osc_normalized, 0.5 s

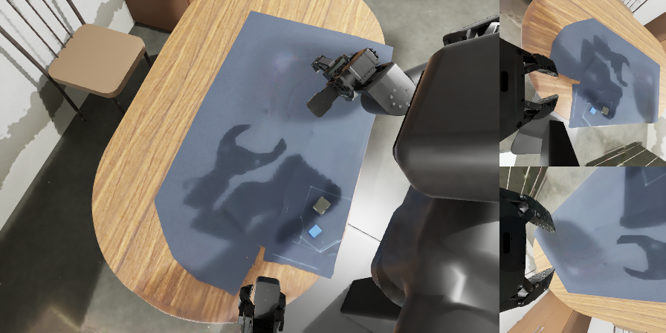R 289 -414 208, 27 -45 -85, 92 -13 36, 88. L 172 184 119, 20 -48 -85, -93 -37 -1, 50. Camera 187 222 986, 20 -33 -92, -86 -51 0

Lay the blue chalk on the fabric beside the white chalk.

[0.000, 0.000, 0.000, 0.000, 0.000, 0.000, -0.89, 0.044, 0.191, 0.038, -0.042, -0.008, 0.175, -0.15]
